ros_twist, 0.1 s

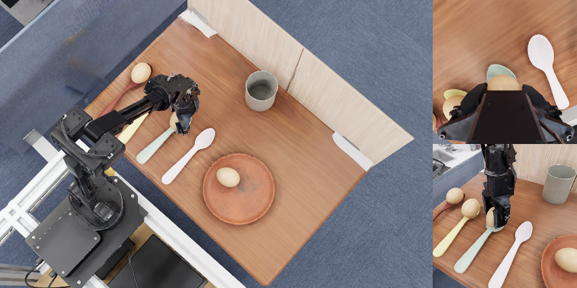R 248 15 39, -16 2 -99, -53 -85 7, 43. Camera 51 -298 1210, 17 18 -97, 67 -74 -2

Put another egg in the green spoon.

twist: {linear: {x: 0.005, y: -0.001, z: -0.030}, angular: {x: 0.00, y: -0.02, z: 0.00}}
gripper: {position: 0.035}
